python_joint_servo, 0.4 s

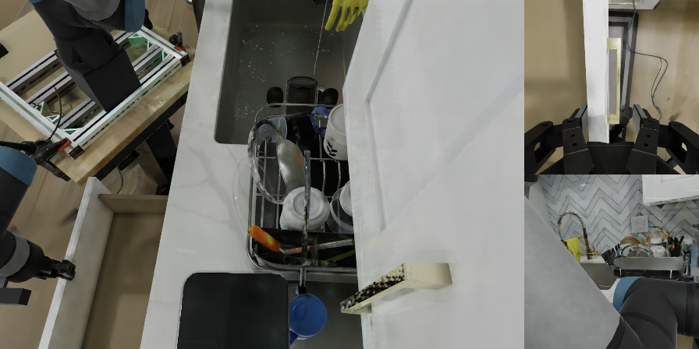R joints -238 -53 106 -144 -90 -7, 427 -430 189, 0 0 -100, -77 -64 0, 50. Camera 866 -243 951, -30 34 -89, 75 66 -1
arm.servo_j([-4.152, -0.922, 1.856, -2.505, -1.573, -0.130])
arm.gripper.move(0.050)

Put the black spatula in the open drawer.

arm.servo_j([-4.114, -1.087, 1.862, -2.379, -1.533, -0.069])
